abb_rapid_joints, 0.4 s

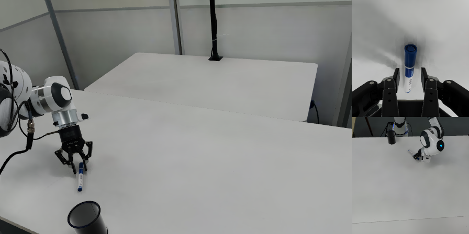R joints 12 24 17 -104 -18 96 -10, 465 177 23, -37 -40 -84, 73 -69 1, 38. Camera -1 -617 735, 68 48 -55, 50 -86 -13
MoveAbsJ [11.6,24.2,17.1,-103.6,-17.8,95.6,-9.8], vmax, fine, tool0;
g_MoveTo 37.7;

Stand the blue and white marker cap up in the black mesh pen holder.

MoveAbsJ [12.8,28.8,16.8,-98.6,-18.8,91.2,-8.8], vmax, fine, tool0;
g_MoveTo 0.1;
